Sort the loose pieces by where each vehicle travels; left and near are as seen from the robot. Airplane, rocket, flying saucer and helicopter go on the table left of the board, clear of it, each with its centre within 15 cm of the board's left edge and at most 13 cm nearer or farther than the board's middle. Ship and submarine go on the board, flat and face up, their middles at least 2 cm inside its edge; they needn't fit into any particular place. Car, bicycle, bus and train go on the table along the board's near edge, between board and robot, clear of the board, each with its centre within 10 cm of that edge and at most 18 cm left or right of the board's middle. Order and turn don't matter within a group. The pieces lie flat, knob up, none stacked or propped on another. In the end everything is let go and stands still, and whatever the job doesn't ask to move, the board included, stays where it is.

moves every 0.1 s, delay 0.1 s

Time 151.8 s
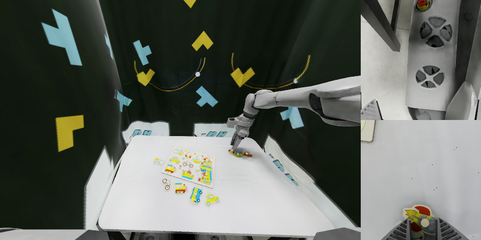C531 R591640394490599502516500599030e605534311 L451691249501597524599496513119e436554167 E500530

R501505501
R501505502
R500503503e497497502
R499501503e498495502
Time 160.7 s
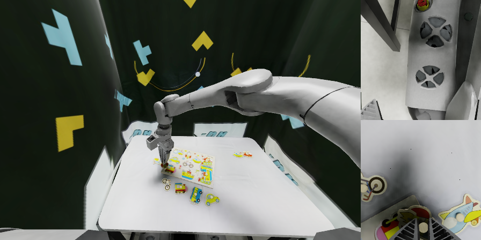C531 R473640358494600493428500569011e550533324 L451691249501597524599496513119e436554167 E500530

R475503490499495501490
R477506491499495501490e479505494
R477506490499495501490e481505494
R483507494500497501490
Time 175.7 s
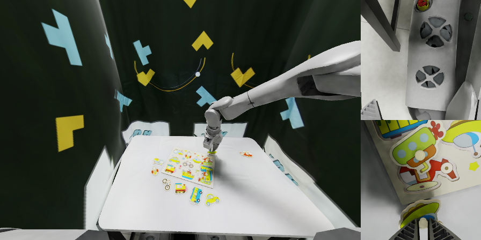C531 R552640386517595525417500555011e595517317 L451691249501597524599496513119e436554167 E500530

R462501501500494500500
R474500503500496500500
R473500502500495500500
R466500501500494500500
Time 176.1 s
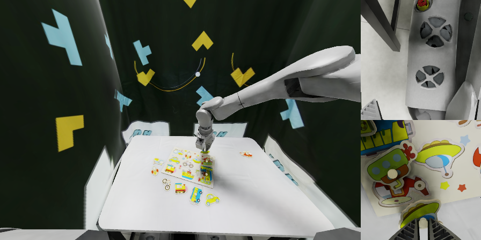C531 R540640386516595526413501550011e589520320 L451691249501597524599496513119e436554167 E500530

R459500500501494501500
R471501500500496501500
R472501501500496500500
R466500501500495500500
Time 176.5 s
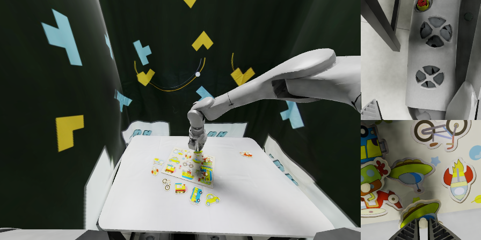C531 R528640386514595528410500544011e582521322 L451691249501597524599496513119e436554167 E500530

R459500500500494501500
R472500500500496501500
R471501499500495500500
R465500500500494500500
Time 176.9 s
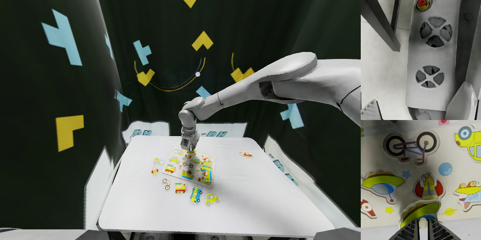C531 R517639386512595529407500538011e575523324 L451691249501597524599496513119e436554167 E500530

R458500500500493501500
R471501500500496501500
R471501500500496500500
R465500500500495500500
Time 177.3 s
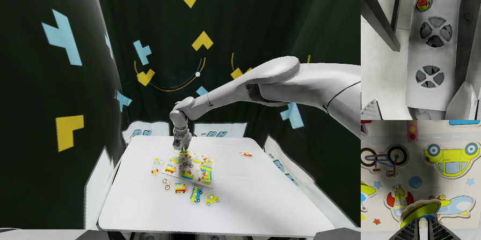C531 R505640386510595529405500531011e566525325 L451691249501597524599496513119e436554167 E500530

R458500499500493501500
R471500499500495501500
R471500500501496500500
R465500501501495500500
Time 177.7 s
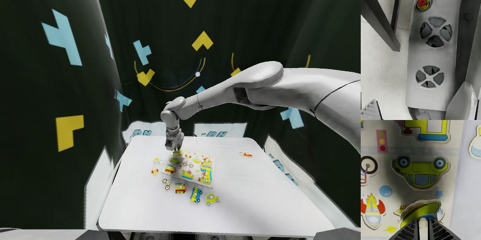C531 R493639386508595529403500525011e558528325 L451691249501597524599496513119e436554167 E500530

R458500500500493500500
R471500500500495500500
R474503499500496501500
R474505500501496501500
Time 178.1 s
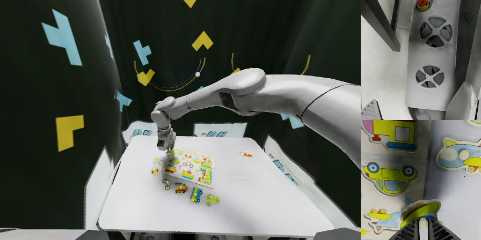C531 R481640386506595530402500518011e548532323 L451691249501597524599496513119e436554167 E500530

R473506500501496500500
R476505499500496501500
R483507499
R489509500
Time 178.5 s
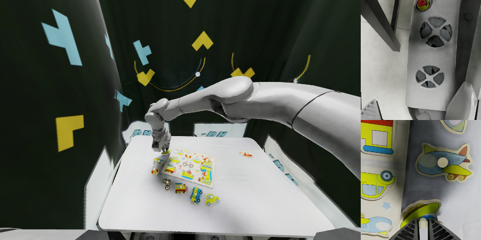C531 R474642386505595530401500514011e541536321 L451691249501597524599496513119e436554167 E500530

R491509500
R493508500
R496506501
R497505501
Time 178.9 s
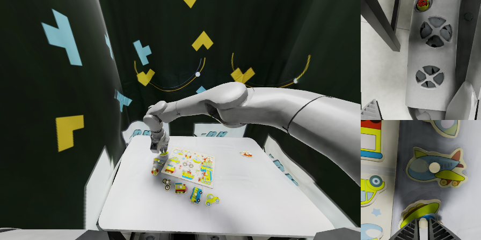C531 R471644385504595530401500514011e538539320 L451691249501597524599496513119e436554167 E500530

R498505501
R498506501
R498507501
R498505501
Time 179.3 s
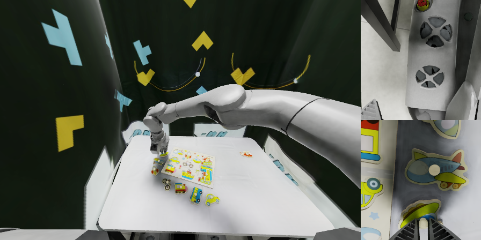C531 R471646385504595530401500514011e538540319 L451691249501597524599496513119e436554167 E500530

R498502501
R499501502
R499501502e499506498
R499501502e499506498
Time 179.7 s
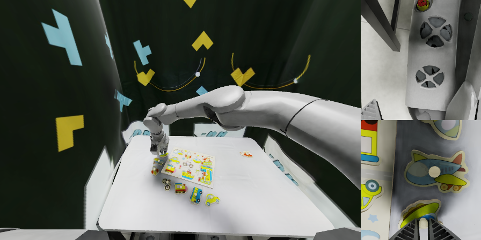C531 R471647386504595530401500513011e538541319 L451691249501597524599496513119e436554167 E500530

hold
hold
hold
hold
R499499500500501500520
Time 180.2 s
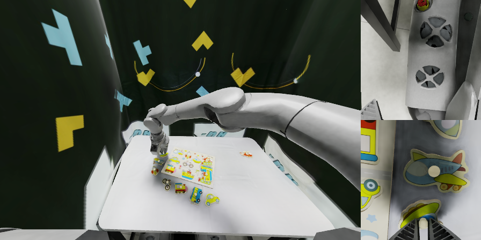C531 R471647386504595530401500513011e538542319 L451691249501597524599496513119e436554167 E500530

R500499500500501500520
R499500500500500500513
hold
hold
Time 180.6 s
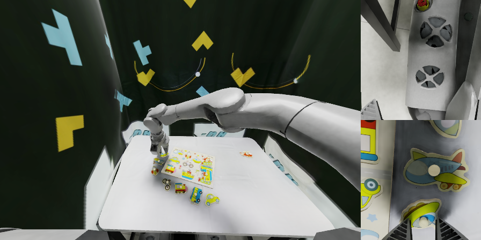C531 R471647386504595530401500514029e538542319 L451691249501597524599496513119e436554167 E500530

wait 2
R502488500
R505477500500501500500
R514473502501505500500
R521476503501507500500
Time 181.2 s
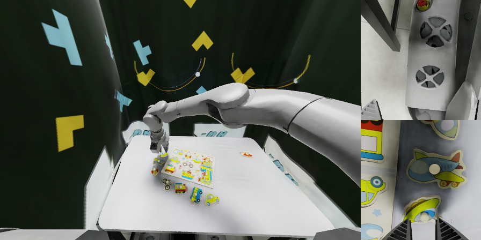C531 R472643385504595530401500514029e540539320 L451691249501597524599496513119e436554167 E500530

R530484503500508500500
R536490504500509500500
R540493503500509500500
R529495502500506500500
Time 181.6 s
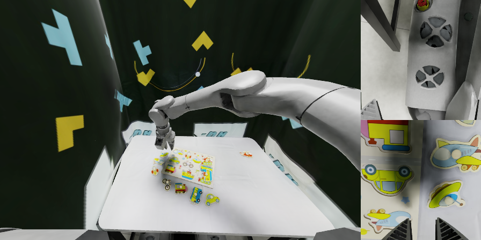C531 R482637385507595530403500524029e549532324 L451691249501597524599496513119e436554167 E500530

R530498502500507500500e519483503
R535500501500508500500e521481502
R539496505501509500500
R527497504501506500500
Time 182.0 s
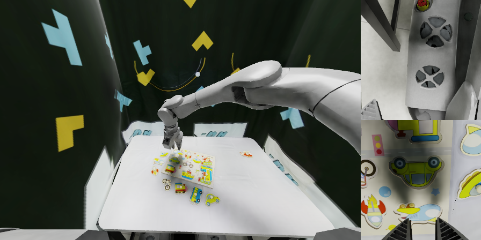C531 R495637385510595529405500533029e558527325 L451691249501597524599496513119e436554167 E500530

R528499502501506500500
R534500501500508500500
R541499502500509500500
R528499502500506500500e516488498
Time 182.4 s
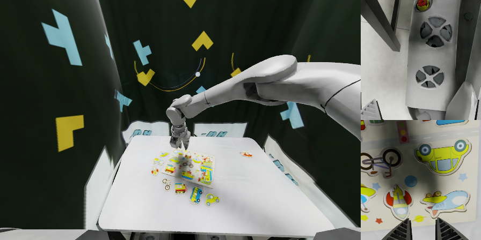C531 R507636386513595528409500541029e566524325 L451691249501597524599496513119e436554167 E500530

R528499501500507500500e515487498
R533498502501508500500
R540499502501509500500
R528499501500506501500
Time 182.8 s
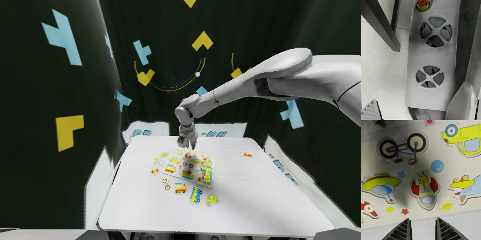C531 R519637386516595527413501549029e573520324 L451691249501597524599496513119e436554167 E500530

R528499501500506501500
R534500501500508500500
R540500501500509500500
R528499501500506500500
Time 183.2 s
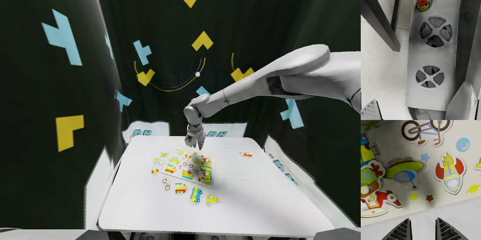C531 R530636386517595525417500556029e580519323 L451691249501597524599496513119e436554167 E500530

R528499500500507500500
R534500500500508500500
R540500500501509500500
R527499500501507501500
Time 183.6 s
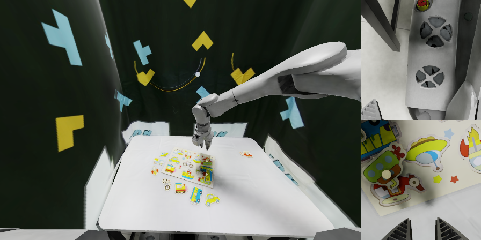C531 R542636386520595524422501563029e587518320 L451691249501597524599496513119e436554167 E500530

R528499500500507501500
R535500500500508500500
R540500500500508500500
R526500500500506500500
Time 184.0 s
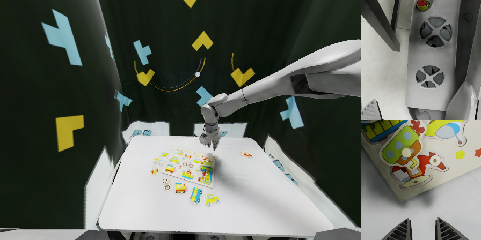C531 R555636387522595522428500570029e593517318 L451691249501597524599496513119e436554167 E500530

R527500500500506500500
R534500500500508500500
R540499500500509501500
R528499500500506501500
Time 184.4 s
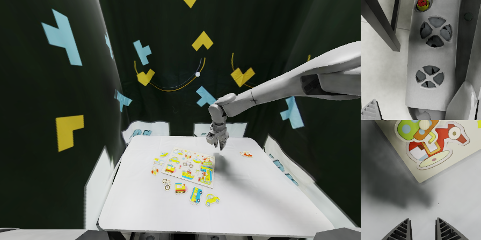C531 R566636387524595520435500576029e598517315 L451691249501597524599496513119e436554167 E500530

R527500500500506500500
R533500500500508500500
R540500499500509500500
R528500499500506500500
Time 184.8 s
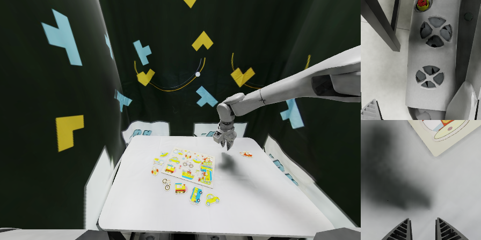C531 R578636387525595518442500581029e603517312 L451691249501597524599496513119e436554167 E500530

R527500499500506500500
R534500499500508500500
R541500498500509501500
R528500498500506501500
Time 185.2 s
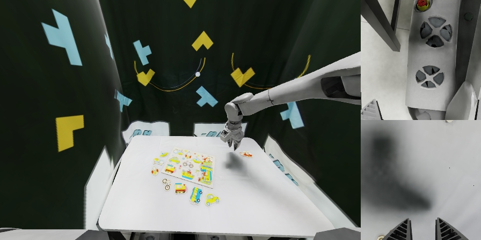C531 R590636387527595516449500586029e607518309 L451691249501597524599496513119e436554167 E500530

R527500498500506500500
R533500499499507500500
R536501498499508500500
R527503497499507500500
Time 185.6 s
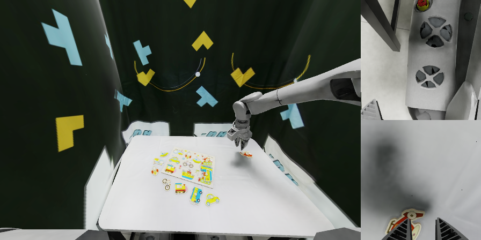C531 R602636388528595514457499590029e610519306 L451691249501597524599496513119e436554167 E500530

R522506495499505500500
R520506495499504500500
R518506496500504501500
R514506497500503501500
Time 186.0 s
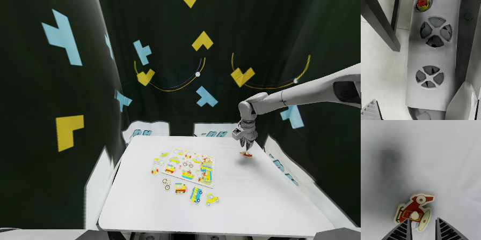C531 R610637388529595512462500593029e612520305 L451691249501597524599496513119e436554167 E500530

R510508497
R507508497
R505508497
R505507498
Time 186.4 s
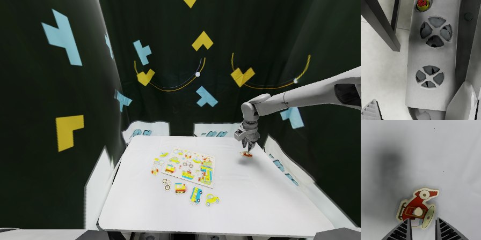C531 R613639388529595512464500593029e613521304 L451691249501597524599496513119e436554167 E500530

R505507498
R505507498
R505507498
R505505498
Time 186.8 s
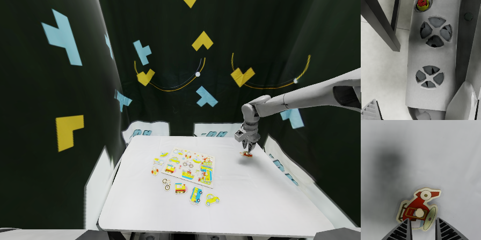C531 R614641387528595512464499593029e613522304 L451691249501597524599496513119e436554167 E500530

R504503498
R503502499
R503502499
R503502499
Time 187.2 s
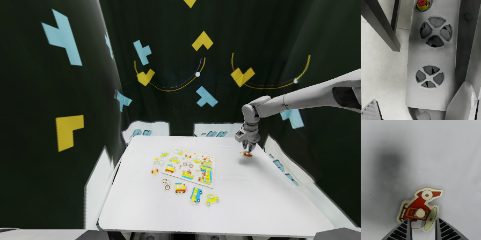C531 R615641387528595511464500593029e613523304 L451691249501597524599496513119e436554167 E500530

R502501499
hold
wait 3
R500505500
R500509500
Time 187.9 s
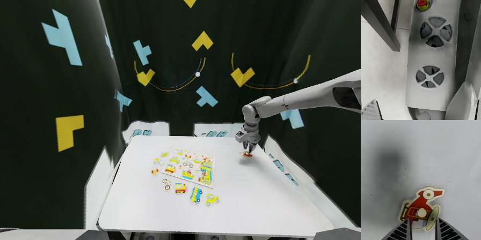C531 R615642387529595511464500593029e613523304 L451691249501597524599496513119e436554167 E500530

R500510499
R499508499
R499506500
R499505501
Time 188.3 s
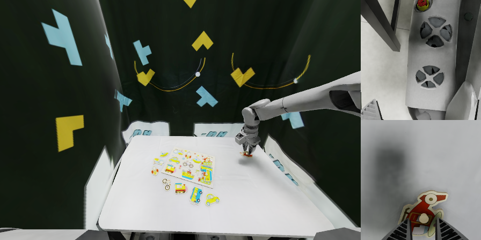C531 R616645386528595511464500593029e613525304 L451691249501597524599496513119e436554167 E500530

R499505501
R498505501
R498504502
R498502502
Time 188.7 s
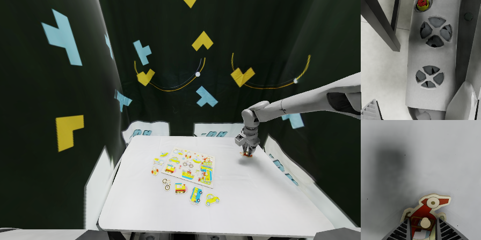C531 R616648386529595511464500593029e612526304 L451691249501597524599496513119e436554167 E500530

R498500502
R498499503
R498499503
R497499502
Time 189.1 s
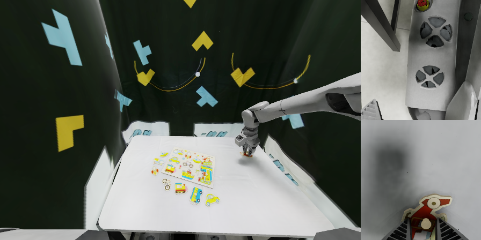C531 R616648386529595511464500593029e612526305 L451691249501597524599496513119e436554167 E500530

R496499502
R497499501
R498499501
hold
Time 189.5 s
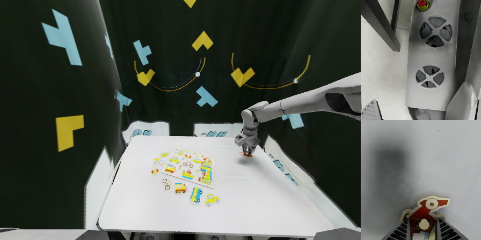C531 R616648387529595511464500593029e612526305 L451691249501597524599496513119e436554167 E500530

hold
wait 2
R500500500500501500478
R500500500500501500478
R501500499500500499493
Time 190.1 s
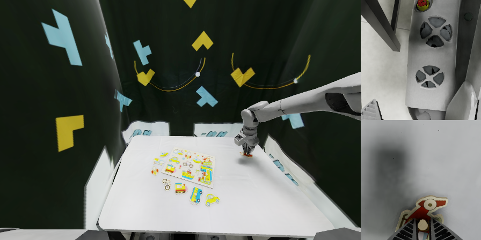C531 R615648387529595511464500593012e612526305 L451691249501597524599496513119e436554167 E500530

hold
hold
hold
R502495500
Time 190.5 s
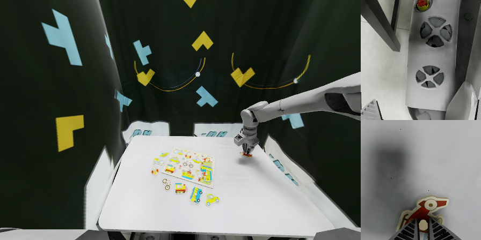C531 R615648387529595511465500594011e612526305 L451691249501597524599496513119e436554167 E500530

R502490500
R501482500
R501477500
R501484501
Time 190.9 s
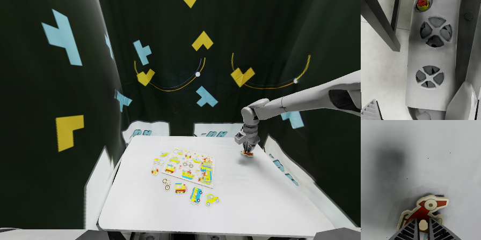C531 R615643387529595511465500594011e612524304 L451691249501597524599496513119e436554167 E500530

R501494500
R501500498
hold
hold
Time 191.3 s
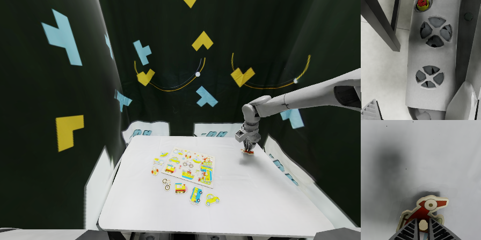C531 R615640387529595511465500594011e613522304 L451691249501597524599496513119e436554167 E500530

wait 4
R485500498500496500490
R471499495500491500490
R463499496500489501490
R474498499500493501490
R474498499501493500490
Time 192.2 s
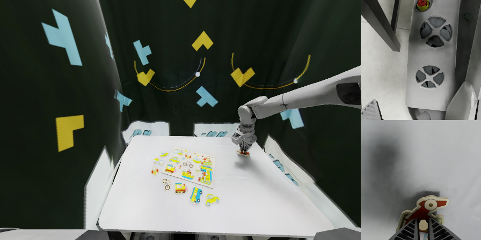C531 R605641384527595513455501589011e613520304 L451691249501597524599496513119e436554167 E500530

R467498498501490500490
R462499497501489500490
R475499499501493500490
R474499498501492500490
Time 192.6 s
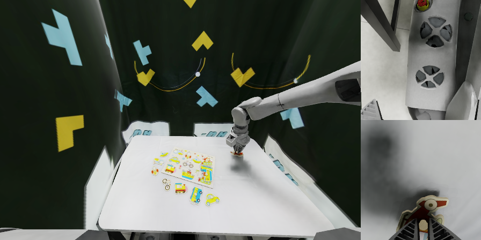C531 R594640382526595517444501583011e611518305 L451691249501597524599496513119e436554167 E500530

R467499498501490500490
R462499496500489500490e495502505
R473499499500493500490e497504503
R474502495500493501490
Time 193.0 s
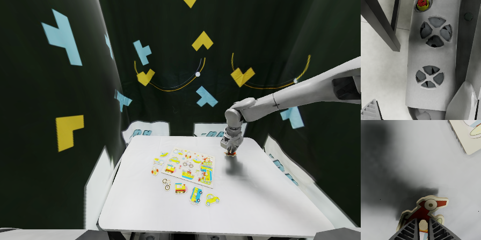C531 R582640381524595520434500575011e610517306 L451691249501597524599496513119e436554167 E500530

R467501495500491501490
R459499496501489501490
R471499499501492500490
R471499498501492500490
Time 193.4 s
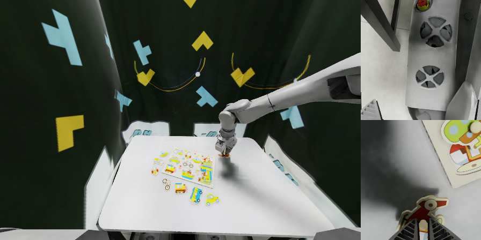C531 R571640378521595522426501567011e607517308 L451691249501597524599496513119e436554167 E500530

R465499498501490501490
R459500496500489501490
R471500497500492501490
R470501495500492501490
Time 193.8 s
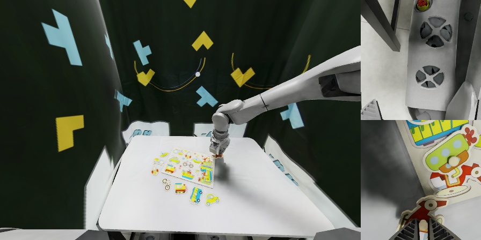C531 R560640377518595525418500558011e603516311 L451691249501597524599496513119e436554167 E500530

R463501495500490501490
R457500494500488501490
R470501495500491500490e491506507
R470501495500491500490e491507507
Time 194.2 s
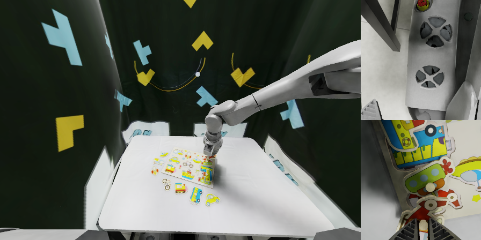C531 R548639376515595528412500547011e599516314 L451691249501597524599496513119e436554167 E500530

R466503491499490501490
R459502491499489501490
R470501494499492501490
R470501495500492500490
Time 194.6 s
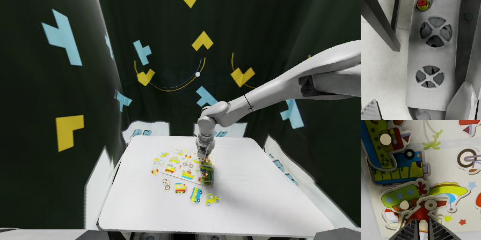C531 R536640373511595529407500536011e594517317 L451691249501597524599496513119e436554167 E500530

R465500495500490500490
R459500494500488501490
R472500496500492501490
R470501495500492501490
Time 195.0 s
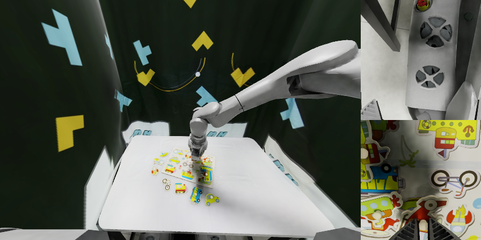C531 R524640371508595530403501524011e588517320 L451691249501597524599496513119e436554167 E500530

R463500495500490501490
R457500493500488501490
R470501495500492500490
R470501494499492500490
